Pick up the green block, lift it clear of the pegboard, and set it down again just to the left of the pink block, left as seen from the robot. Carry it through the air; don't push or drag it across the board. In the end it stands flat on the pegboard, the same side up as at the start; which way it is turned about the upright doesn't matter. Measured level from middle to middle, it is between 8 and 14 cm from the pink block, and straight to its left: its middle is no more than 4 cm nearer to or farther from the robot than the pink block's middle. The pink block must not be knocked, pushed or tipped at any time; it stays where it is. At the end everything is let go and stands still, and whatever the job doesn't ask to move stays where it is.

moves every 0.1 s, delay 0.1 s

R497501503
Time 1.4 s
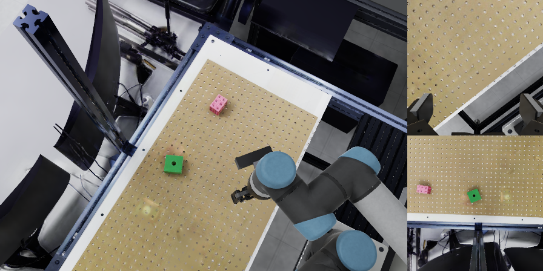C572 R535769294498600500593502536085

R487503511500503500500
R474508523500505500500
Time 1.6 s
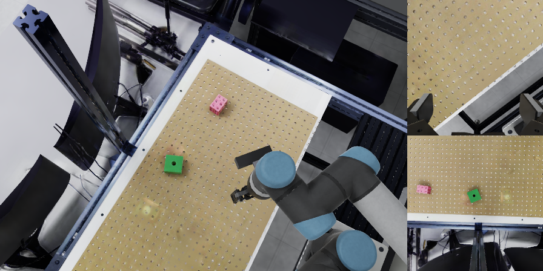C572 R534769295498600500593502536085

R459515534500508500500
R447524542499510499500
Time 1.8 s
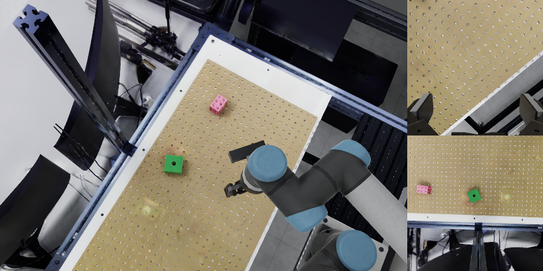C572 R529771300498600500595502532085

R437534547499512499500
R430546548499513499500
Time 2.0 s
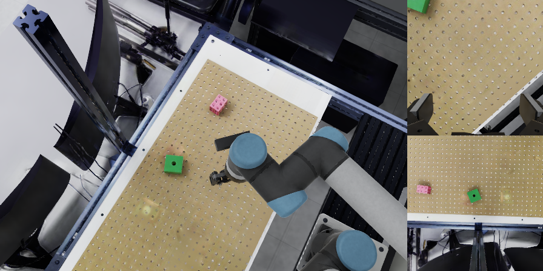C572 R518775308498600500597502525085

R426558546500513499500
R425568540500514499500
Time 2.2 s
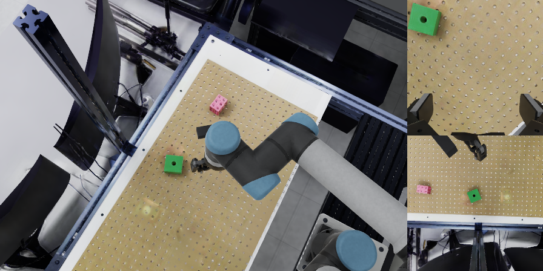C572 R505784317499600500598501517085

R429575534500513499500
R435578526500513500500
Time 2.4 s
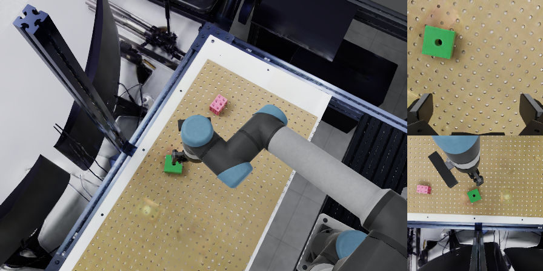C572 R491797324499600500600501508085

R444576519500511499500
R454569511500510499500
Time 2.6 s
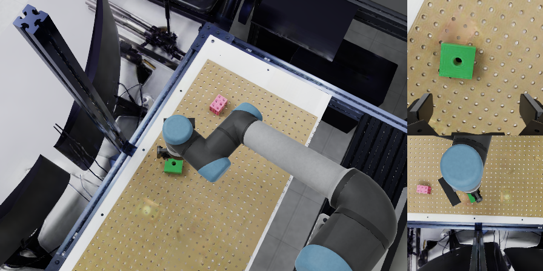C572 R479811329499600500600501500085

R467555506499507499500
R480536502499504500500
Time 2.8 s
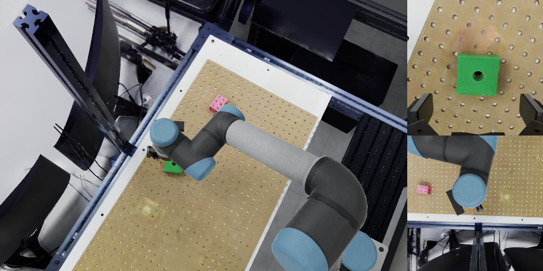C572 R471823331500600501600500494085

R492517500
R498505499
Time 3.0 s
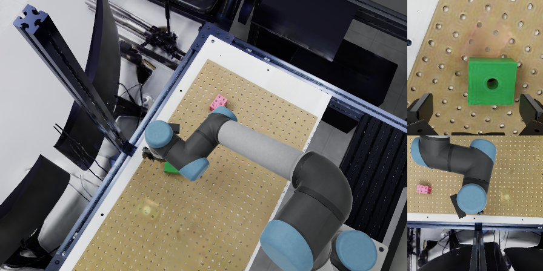C572 R468829332499600500600501492085

R500501499
R500502498
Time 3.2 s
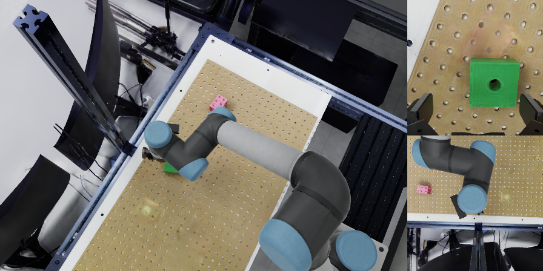C572 R467829332499600500600501492085

R501502498
R501502498
R501502499
hold
R505505499
R509508499
R511511499
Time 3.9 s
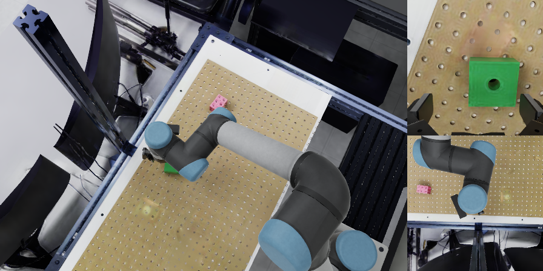C572 R468830331500600500600500492085

R510510501
R509511501
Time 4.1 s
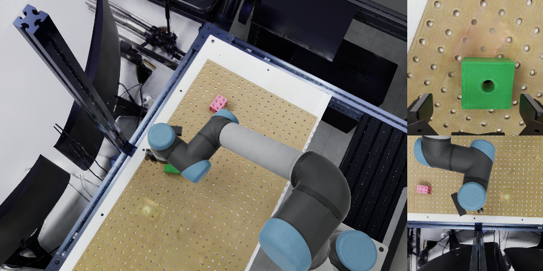C572 R470832331500600500600500492085

R508512502
R506514501
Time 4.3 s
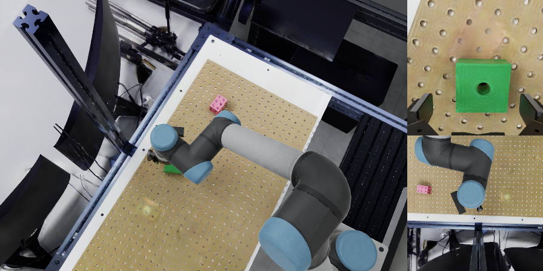C572 R472834331500600500600500492085

R505515502
R503516501
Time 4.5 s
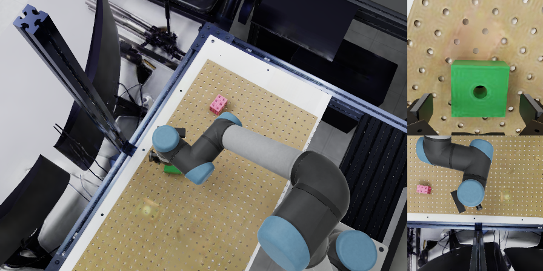C572 R472837331500600500600500492085

R502516502
R501514501
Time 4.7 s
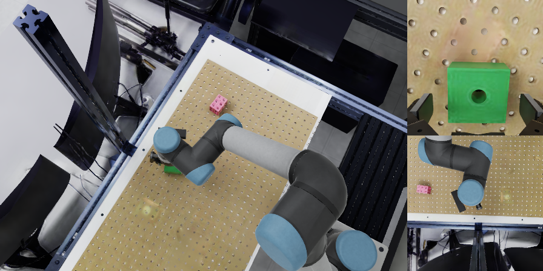C572 R473840331500600500600500492085

R501513501
R502510501
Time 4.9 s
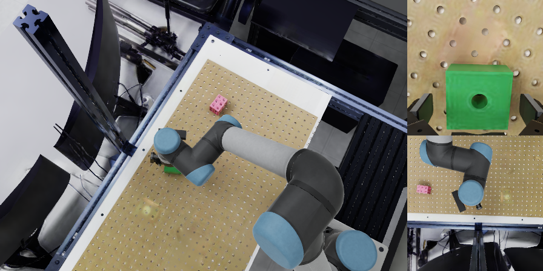C572 R473842331499600500600500492085

R502509501
R501506501
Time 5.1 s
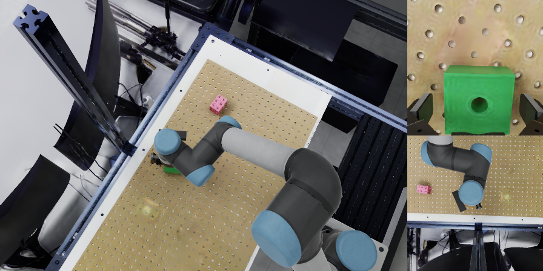C572 R473844331500600500600500492085

R501505501
R501503501
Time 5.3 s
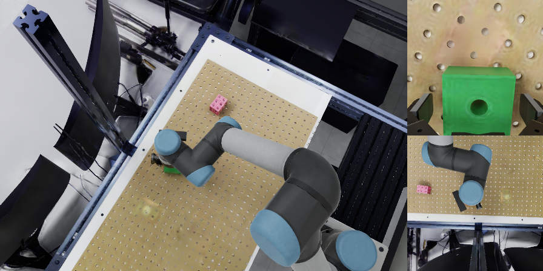C572 R473845331500600500600500492085

R501502501
R501502501500501500460
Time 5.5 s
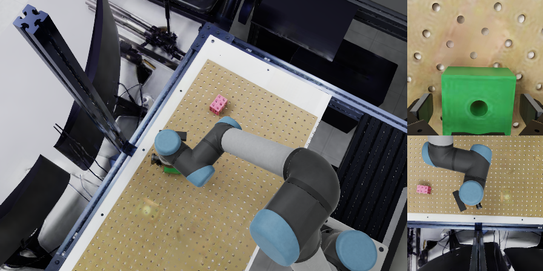C572 R473845331500600500600500492085

R501502501500501500460
R500501501500500500460
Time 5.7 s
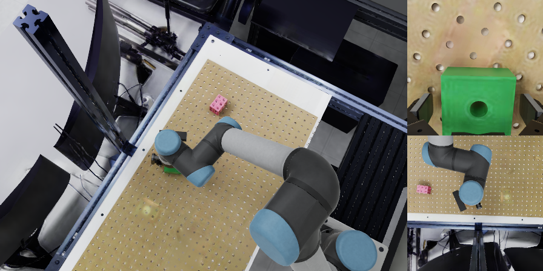C572 R473845331500600500600500492077

R500501501500500500460
R500501501500500500460
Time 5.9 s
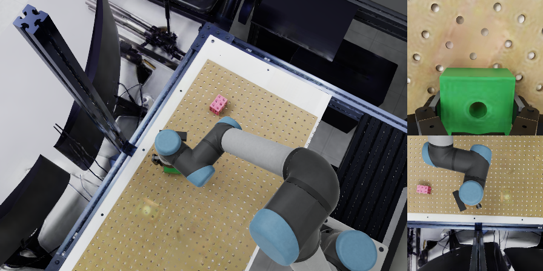C572 R473846331499600500600500492059

R501501501500500500460
R501493501500500500460
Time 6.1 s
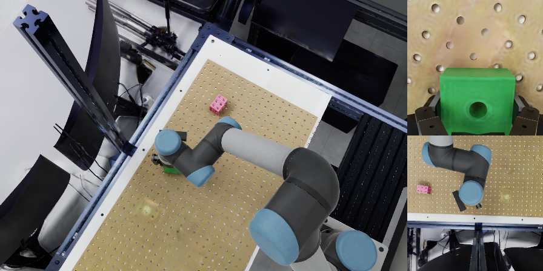C572 R473846331499600500600501492059

R501485500
R502469503
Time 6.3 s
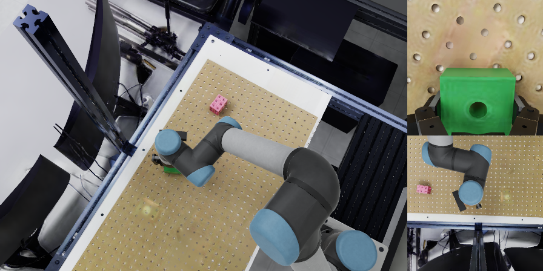C572 R473845331500600500600500492059

R503458505
R509453514
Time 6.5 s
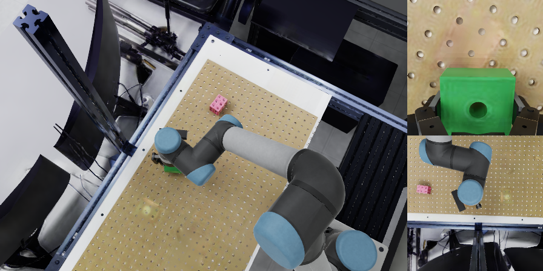C572 R474837332500600499600500492059

R515456520
R511473517
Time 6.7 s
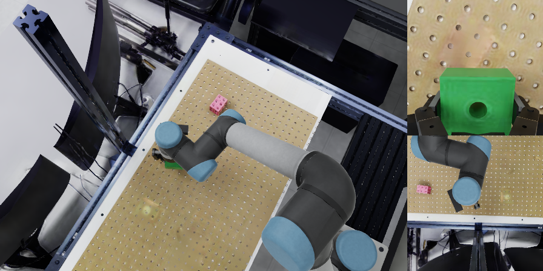C572 R476831334500600499600500492059

R504486508
R499496501
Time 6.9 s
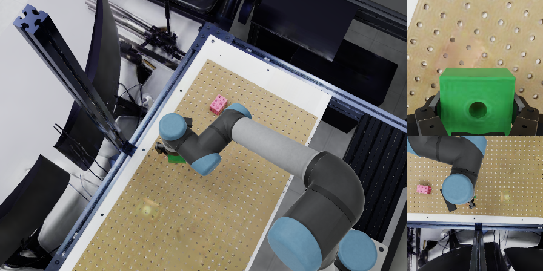C572 R478827336500600499600500492059

R499496501
R499497501
R499497501
R499498501
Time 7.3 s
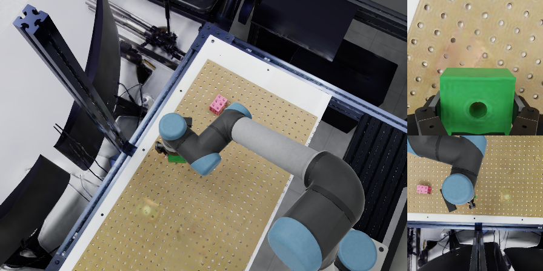C572 R478827336500600500600500492059

R500498501
hold
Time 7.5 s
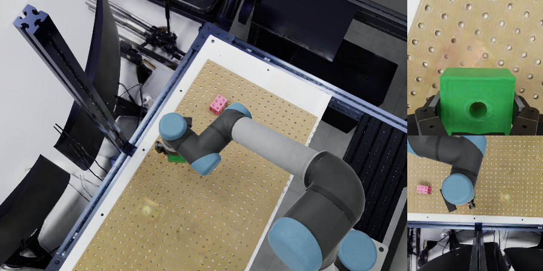C572 R478827337500600500600500492059

hold
hold
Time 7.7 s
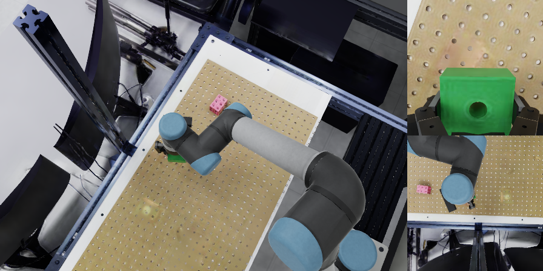C572 R478826337499600500600501492059

hold
R513505518
R542515557
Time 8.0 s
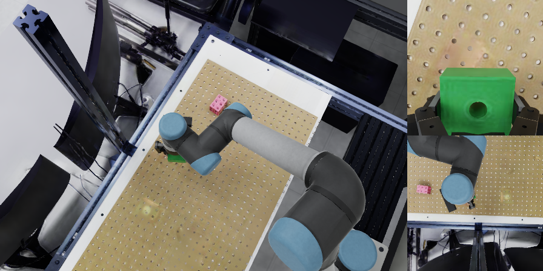C572 R478826338499600500600501492059

R572525588
R571524579
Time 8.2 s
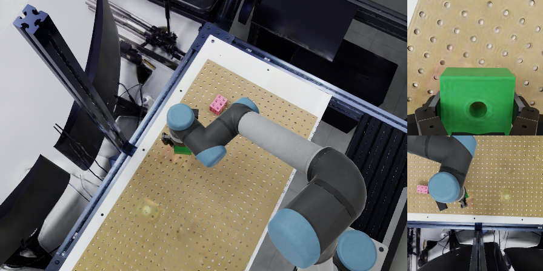C572 R486829349499600500600501492059

R540515540
R512506510
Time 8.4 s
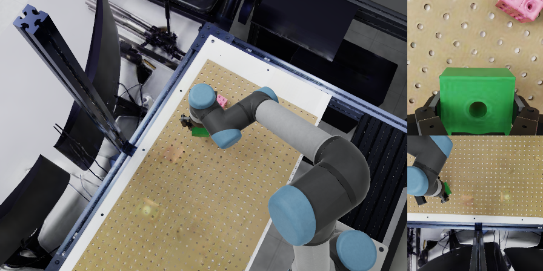C572 R500833364499600500600501492059

R501503499
R500503498
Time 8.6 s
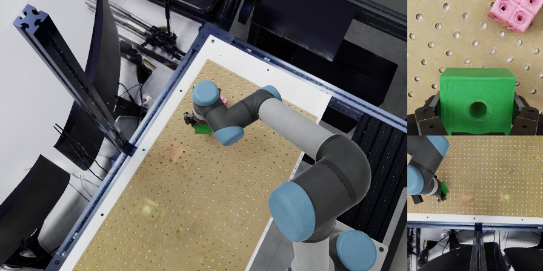C572 R500833364499600500600501492059

R500503498
R500503499
R500502499
hold
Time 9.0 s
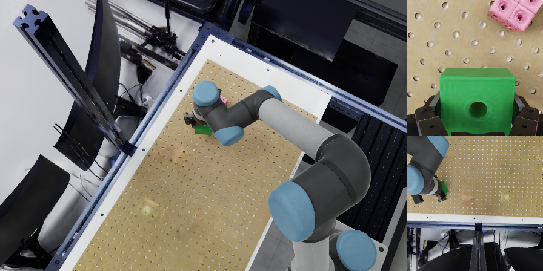C572 R500833364499600500600501492059

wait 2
R500505500
R500511500
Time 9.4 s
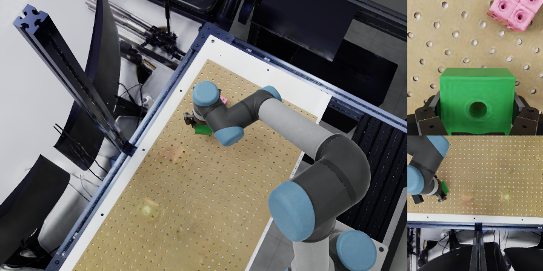C572 R500834364499600500600501492059

R500515500
R500515500
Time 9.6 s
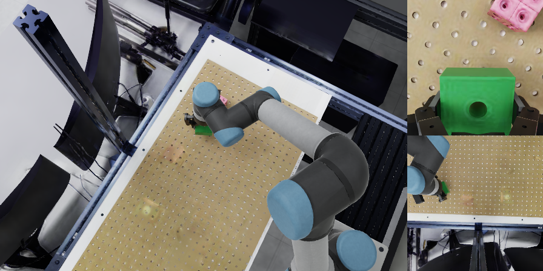C572 R500836364499600500600501492059

R500515499
R500515499
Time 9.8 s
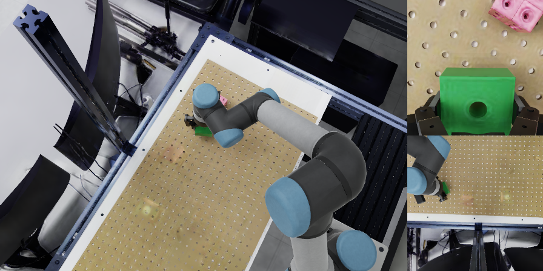C572 R500839364499600500600501492059

R500514499
R500512500
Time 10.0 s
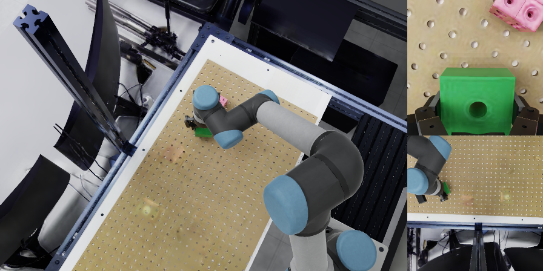C572 R500841364499600500600501492059

R500510500
R500508499
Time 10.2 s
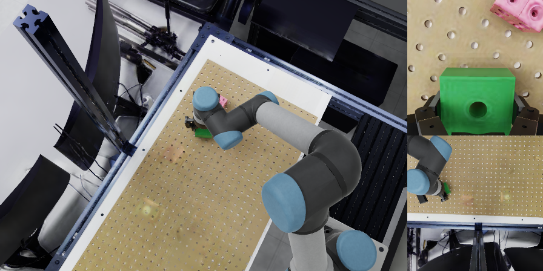C572 R500843364499600500600501492059

R500506499
R500504499
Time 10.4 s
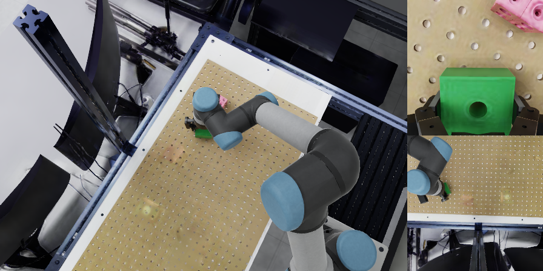C572 R500845364499600500600501492059

R500503500
R500502500
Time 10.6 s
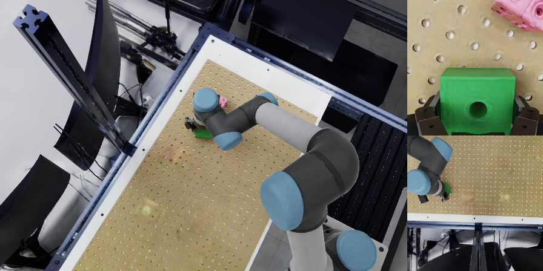C572 R500845364499600500600501492059

hold
hold
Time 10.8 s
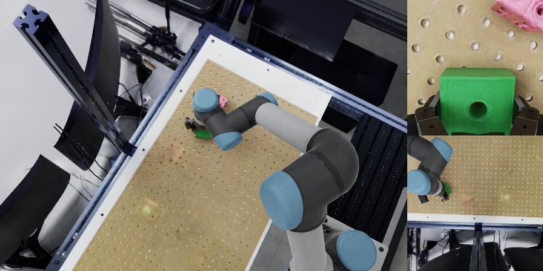C572 R500845364499600500600501492059

R500501500500500500526
R500501500500500500526
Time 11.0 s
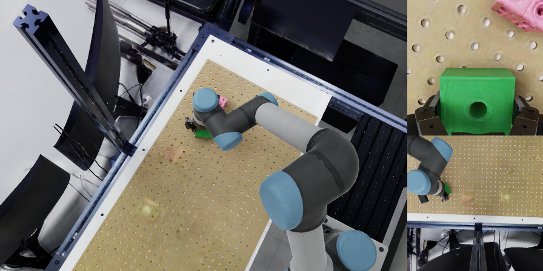C572 R500845364499600500600501492059

R500501499500500500526
R500501499500500500522
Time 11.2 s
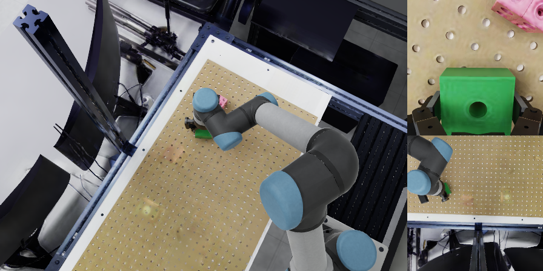C572 R500845364499600500600501492070

R500491499500500500508
R500481500
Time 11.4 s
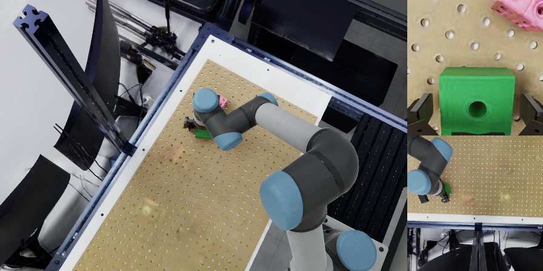C572 R500845364499600500600501492085

R500460500
R500447501
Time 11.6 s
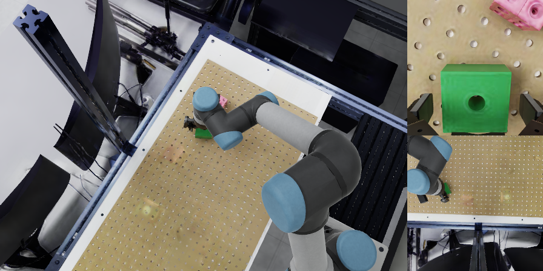C572 R500842364500600500600500492085

R499441501
R499445502
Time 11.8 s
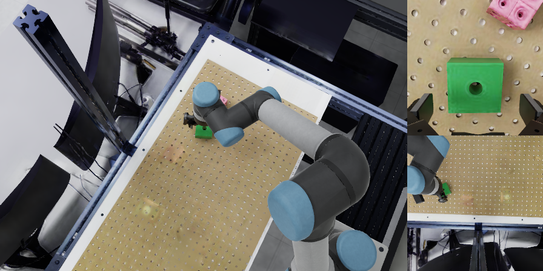C572 R500832364500600499600500492085

R499465502
R499483502
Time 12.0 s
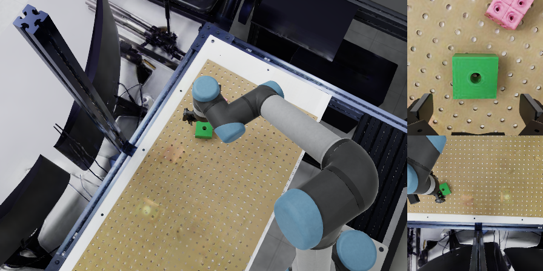C572 R500823364500600499600500492085

R500496501
R500496501
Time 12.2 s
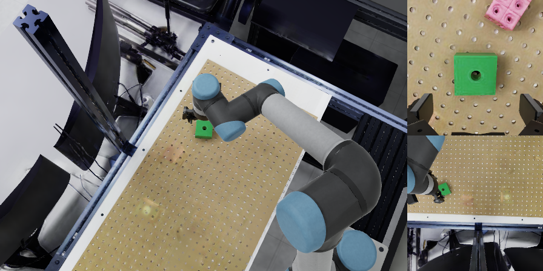C572 R500822364500600500600500492085

R500497501
hold
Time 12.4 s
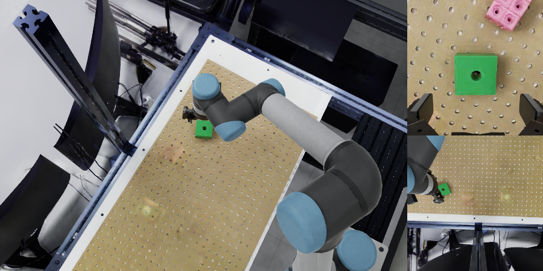C572 R500821364499600500600501492085

hold
hold
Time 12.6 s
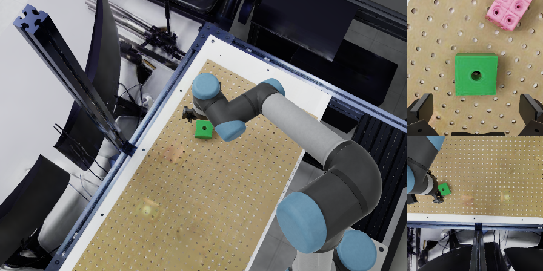C572 R500821364499600500600501492085

hold
hold
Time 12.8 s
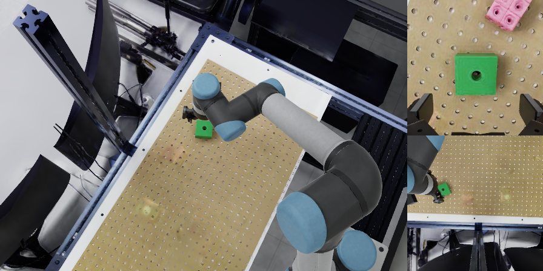C572 R500821364499600500600501492085

hold
hold
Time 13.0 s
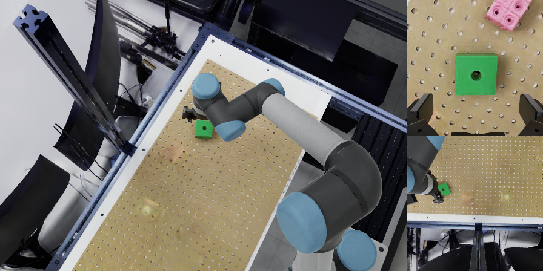C572 R500821364499600500600501492085

hold
hold
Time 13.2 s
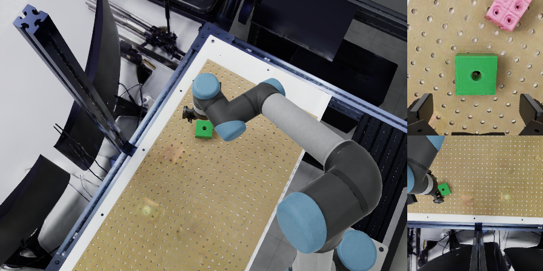C572 R500821364499600500600501492085

hold
hold
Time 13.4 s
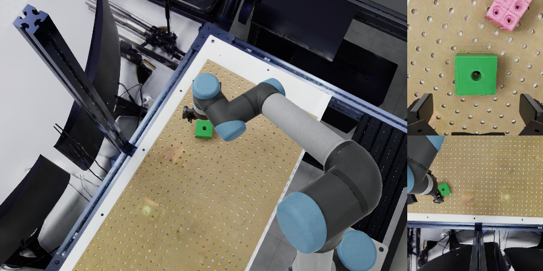C572 R500821364499600500600501492085

hold
hold
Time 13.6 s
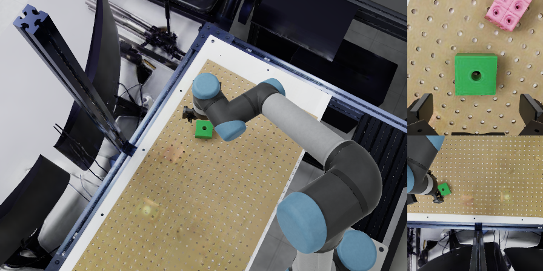C572 R500821364499600500600501492085

done
